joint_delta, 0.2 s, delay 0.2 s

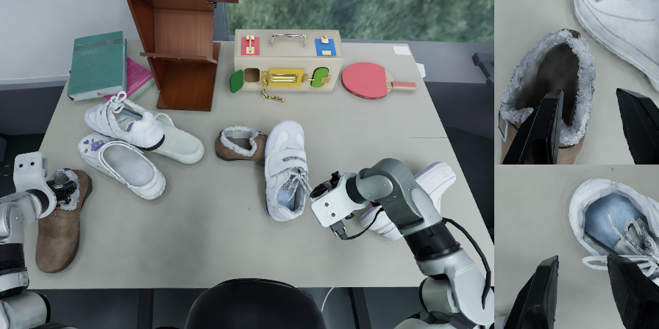R joints -69 -69 48 7 14 -14 81, 300 -133 128, 5 43 -90, 76 57 32, 36. L joints -37 84 -8 30 -66 61 -12, 308 432 116, 59 19 -78, 26 -96 -3, 37. Camera 89 6 688, 47 3 -88, 7 -100 0

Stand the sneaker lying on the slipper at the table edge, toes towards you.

R467509579508553536477499 L497499496506503503493501
